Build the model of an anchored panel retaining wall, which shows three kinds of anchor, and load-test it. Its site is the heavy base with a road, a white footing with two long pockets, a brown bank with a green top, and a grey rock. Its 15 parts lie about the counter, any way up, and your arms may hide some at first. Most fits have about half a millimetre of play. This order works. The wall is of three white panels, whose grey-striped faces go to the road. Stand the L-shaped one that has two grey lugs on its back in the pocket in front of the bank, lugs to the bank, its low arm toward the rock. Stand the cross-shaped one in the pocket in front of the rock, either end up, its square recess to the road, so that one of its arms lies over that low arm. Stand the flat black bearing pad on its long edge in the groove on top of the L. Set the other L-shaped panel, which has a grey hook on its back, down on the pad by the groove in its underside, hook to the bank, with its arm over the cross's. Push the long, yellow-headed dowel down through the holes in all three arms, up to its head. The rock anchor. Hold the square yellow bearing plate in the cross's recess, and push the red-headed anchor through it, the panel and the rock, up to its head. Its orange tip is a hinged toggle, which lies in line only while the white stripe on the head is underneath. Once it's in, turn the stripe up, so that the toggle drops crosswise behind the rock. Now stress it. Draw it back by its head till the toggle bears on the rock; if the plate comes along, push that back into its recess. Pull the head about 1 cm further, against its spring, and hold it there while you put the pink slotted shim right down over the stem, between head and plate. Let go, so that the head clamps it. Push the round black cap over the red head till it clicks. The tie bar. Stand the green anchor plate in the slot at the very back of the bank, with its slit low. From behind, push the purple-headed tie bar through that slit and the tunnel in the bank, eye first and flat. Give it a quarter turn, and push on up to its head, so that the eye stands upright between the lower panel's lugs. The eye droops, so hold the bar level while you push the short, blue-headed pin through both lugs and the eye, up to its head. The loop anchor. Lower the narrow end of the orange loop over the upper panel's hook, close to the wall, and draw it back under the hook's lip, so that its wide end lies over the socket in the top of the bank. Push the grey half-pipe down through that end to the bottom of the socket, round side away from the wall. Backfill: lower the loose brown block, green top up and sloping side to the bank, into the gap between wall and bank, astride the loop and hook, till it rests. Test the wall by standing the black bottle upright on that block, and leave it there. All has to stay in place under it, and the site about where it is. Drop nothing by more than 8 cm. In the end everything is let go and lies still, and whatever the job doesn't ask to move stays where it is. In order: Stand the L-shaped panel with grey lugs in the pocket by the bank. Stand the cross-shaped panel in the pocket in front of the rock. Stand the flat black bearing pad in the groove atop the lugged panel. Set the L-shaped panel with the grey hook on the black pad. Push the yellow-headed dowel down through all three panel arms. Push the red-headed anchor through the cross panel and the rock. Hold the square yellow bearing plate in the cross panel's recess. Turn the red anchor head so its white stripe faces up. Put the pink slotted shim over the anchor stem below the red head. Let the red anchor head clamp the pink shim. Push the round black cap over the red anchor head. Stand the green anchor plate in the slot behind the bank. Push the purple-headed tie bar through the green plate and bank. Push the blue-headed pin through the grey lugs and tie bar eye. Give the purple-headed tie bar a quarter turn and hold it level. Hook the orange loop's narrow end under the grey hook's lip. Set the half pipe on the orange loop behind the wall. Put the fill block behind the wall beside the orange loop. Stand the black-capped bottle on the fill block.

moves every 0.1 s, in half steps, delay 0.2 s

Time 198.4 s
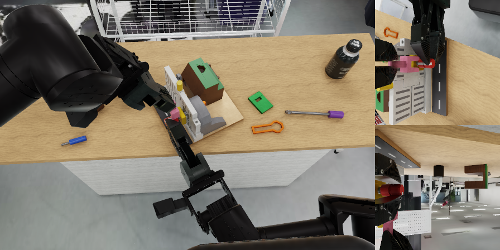C563 R488661336455500589500400500019e590642262 L493643338544587523453500588009e412587272

R489498491
R489498491
R489498491
R489498491
R489498491
R489498491
R489498491
R489498491
R489498491
R489498491
R489498491
R489498491
R489498491
R489498491
R485496487
R481494483500494502490
R479492483500492502490
R483492485500494502490
R487494489 L496496506
R487494489 L496496506
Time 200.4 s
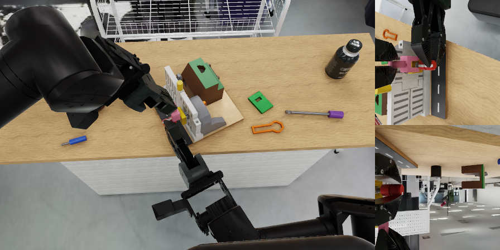C563 R487661335453501588500400501019e590642262 L493644337544587522453501588009e412587272

R489494489 L498496506
R489496489 L498496504
R489496489 L500496504
R489496489 L500496502
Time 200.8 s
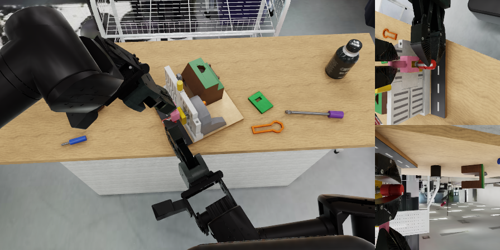C563 R487661335453501588500400501019e590642262 L493644337544587522453501588009e412587272

R489496489
R489496489
R489496489
R489496489
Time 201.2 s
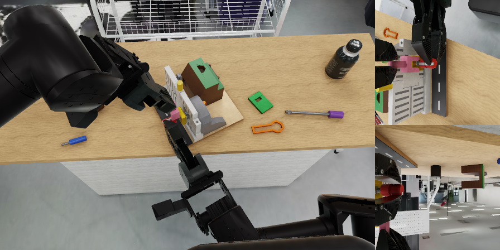C563 R487661335453501588500400501019e590642262 L493644338544587523453500588009e411587272

R489496489 L500506498
R489496489 L500512498
R489496489 L500514498498502498491
R489496489 L504516500e496490498
R489496489 L506518500e500488500
R489496489 L502510502
R489496489 L506506502
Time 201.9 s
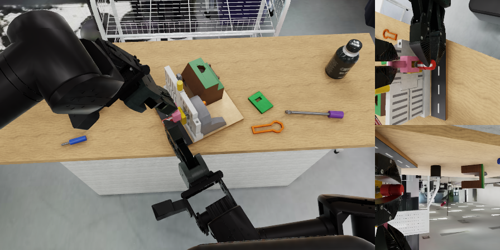C563 R487661335453501588500400501019e590642262 L494646338545586522454502589009e411586272

R489496489 L512502507
R489496489 L512502505
R489496489 L508506505
R489496489 L506512502e502490502
